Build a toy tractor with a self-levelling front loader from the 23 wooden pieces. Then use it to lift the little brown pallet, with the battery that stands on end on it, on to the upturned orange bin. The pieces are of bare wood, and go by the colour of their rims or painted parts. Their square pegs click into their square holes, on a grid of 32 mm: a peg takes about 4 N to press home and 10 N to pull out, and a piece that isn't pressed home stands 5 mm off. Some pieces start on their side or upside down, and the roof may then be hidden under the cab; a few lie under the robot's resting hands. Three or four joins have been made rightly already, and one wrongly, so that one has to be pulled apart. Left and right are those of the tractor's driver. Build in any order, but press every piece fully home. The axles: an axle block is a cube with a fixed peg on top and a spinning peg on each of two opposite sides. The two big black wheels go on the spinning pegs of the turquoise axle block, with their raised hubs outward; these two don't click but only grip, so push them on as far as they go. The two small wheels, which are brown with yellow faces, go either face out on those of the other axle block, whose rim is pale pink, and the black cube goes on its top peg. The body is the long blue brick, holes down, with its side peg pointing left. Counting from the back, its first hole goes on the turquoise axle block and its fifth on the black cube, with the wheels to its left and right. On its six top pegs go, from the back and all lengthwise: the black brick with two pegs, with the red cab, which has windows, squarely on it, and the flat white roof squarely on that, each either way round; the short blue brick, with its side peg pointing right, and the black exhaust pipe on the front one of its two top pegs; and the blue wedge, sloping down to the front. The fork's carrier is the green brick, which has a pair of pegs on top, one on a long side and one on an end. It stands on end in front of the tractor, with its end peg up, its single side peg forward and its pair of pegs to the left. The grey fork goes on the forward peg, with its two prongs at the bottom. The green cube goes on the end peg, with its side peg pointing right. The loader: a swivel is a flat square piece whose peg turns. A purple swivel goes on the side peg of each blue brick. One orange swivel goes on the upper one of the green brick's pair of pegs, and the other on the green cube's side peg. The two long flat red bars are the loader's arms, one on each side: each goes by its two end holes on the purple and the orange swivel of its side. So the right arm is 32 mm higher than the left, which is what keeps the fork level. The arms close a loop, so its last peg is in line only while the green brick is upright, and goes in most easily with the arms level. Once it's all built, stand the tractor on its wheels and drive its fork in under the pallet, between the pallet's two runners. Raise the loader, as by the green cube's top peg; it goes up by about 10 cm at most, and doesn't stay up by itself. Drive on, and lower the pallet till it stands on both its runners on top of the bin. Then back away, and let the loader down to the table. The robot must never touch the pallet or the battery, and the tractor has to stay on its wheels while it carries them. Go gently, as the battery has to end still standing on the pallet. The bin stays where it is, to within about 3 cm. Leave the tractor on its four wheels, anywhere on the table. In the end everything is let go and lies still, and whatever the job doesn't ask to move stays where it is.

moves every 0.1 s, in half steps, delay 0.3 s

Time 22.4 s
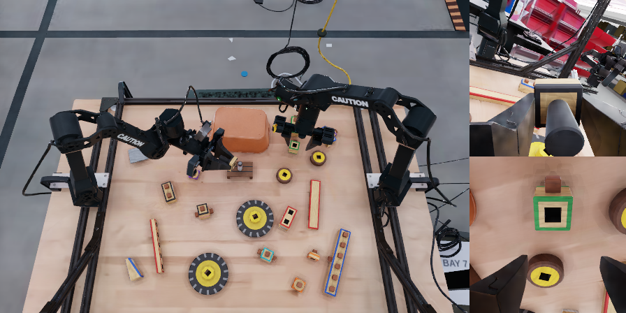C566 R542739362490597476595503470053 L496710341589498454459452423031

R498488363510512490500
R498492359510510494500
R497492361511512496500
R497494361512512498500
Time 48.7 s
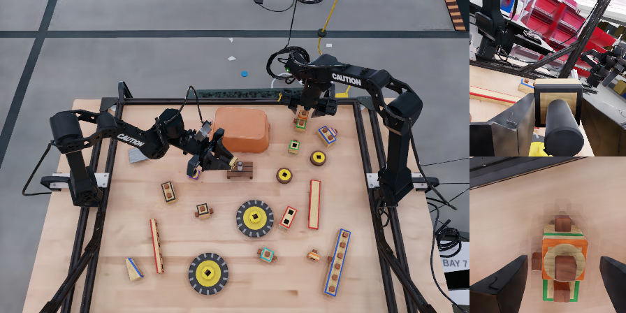C566 R552745401497600502596504473053 L496710341589498454459451423031

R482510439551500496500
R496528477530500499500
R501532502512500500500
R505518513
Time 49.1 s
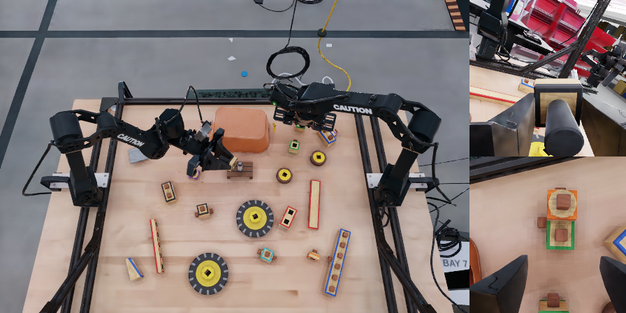C566 R548736388508592539597502475053 L496710341589498454459451423031

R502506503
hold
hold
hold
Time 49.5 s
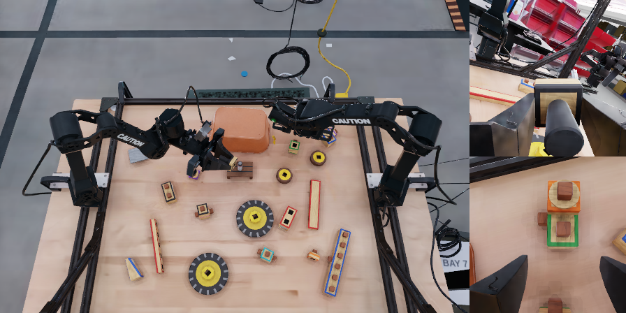C566 R548740388507588547597505475053 L496710341589498454459451423031

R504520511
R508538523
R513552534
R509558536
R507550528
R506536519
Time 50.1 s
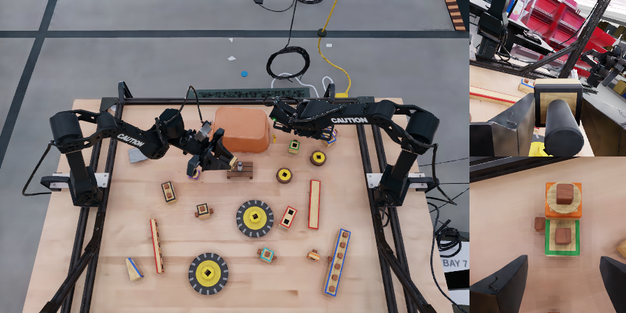C566 R549745391508588547597505475053 L496710341589498454459451423031

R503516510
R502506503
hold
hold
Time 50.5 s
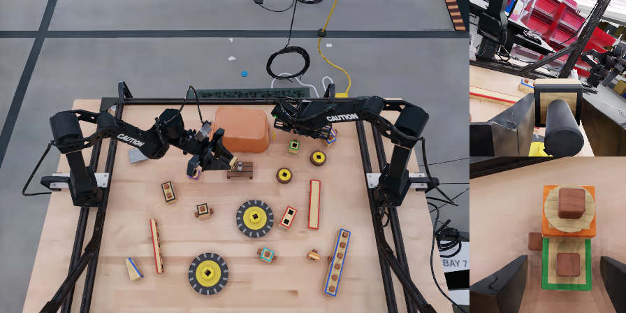C566 R550753396507588547597505475053 L496710341589498454459451423031

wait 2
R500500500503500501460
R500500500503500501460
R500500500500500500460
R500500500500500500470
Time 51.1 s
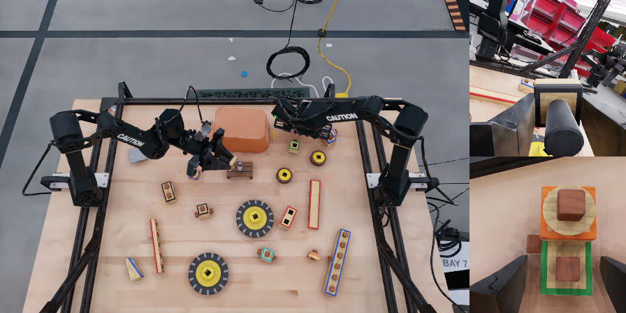C566 R551754396507588547597505475048 L496710341589498454459451423031

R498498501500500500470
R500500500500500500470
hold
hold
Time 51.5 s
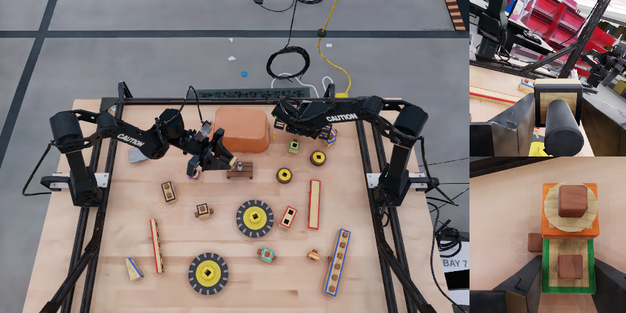C566 R551754396507588547597505475031 L496710341589498454459451423031

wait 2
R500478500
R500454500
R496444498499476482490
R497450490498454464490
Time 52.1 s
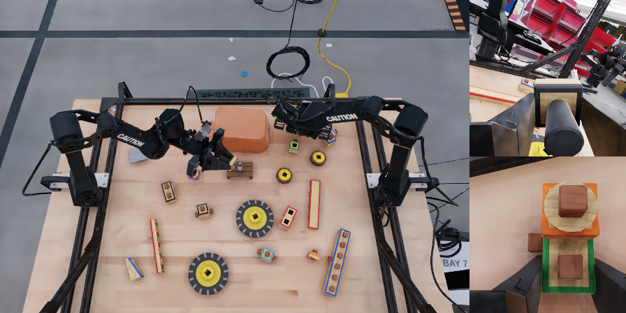C566 R551754396507588548597505475031 L496710341589498454459451423031

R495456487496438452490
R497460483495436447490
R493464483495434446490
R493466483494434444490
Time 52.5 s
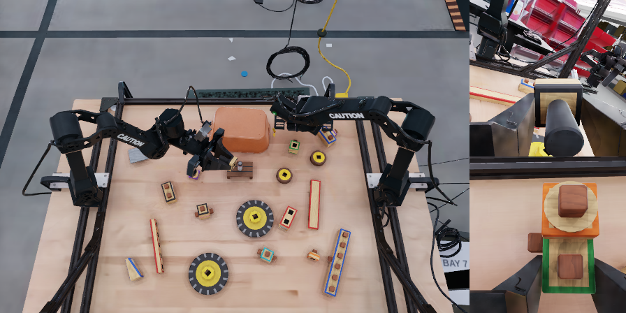C566 R550744394511587548599489496031 L496710341589498454459451423031

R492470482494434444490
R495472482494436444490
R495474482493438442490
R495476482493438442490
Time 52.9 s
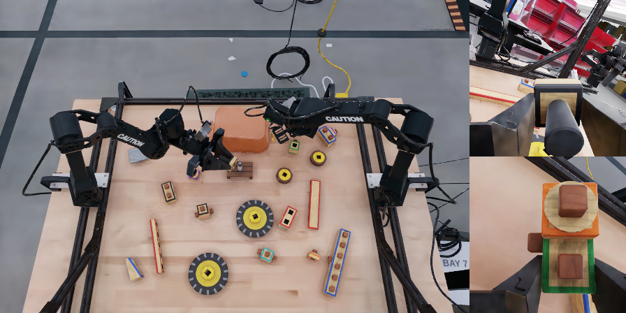C566 R548738390520583552580456540031 L496710341589498454459451423031

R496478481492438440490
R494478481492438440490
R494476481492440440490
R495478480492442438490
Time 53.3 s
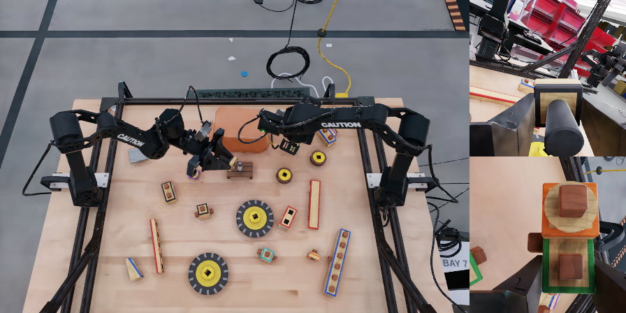C566 R548734385527577558534436569031 L496710341589498454459451423031

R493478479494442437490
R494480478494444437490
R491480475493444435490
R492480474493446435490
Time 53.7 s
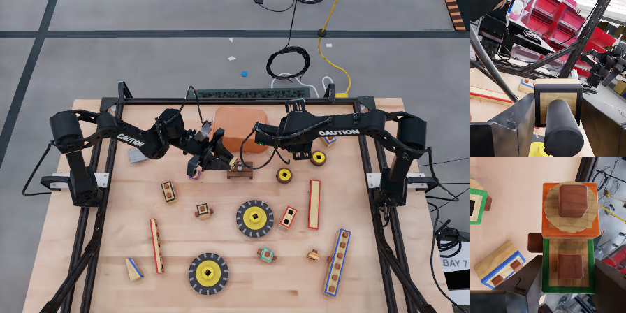C566 R548730380531568566475439575031 L496710341589498454459451423031

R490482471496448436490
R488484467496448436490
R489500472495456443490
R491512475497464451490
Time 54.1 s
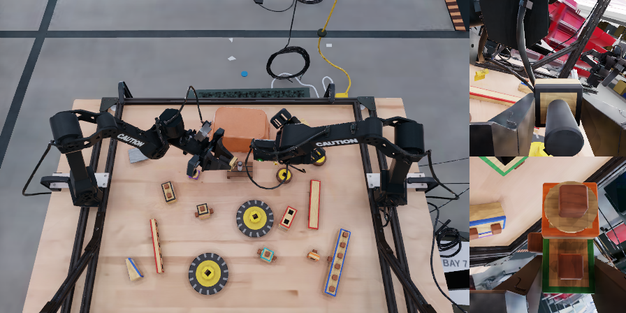C566 R548725375531558576427464558031 L496710341589498454459451423031

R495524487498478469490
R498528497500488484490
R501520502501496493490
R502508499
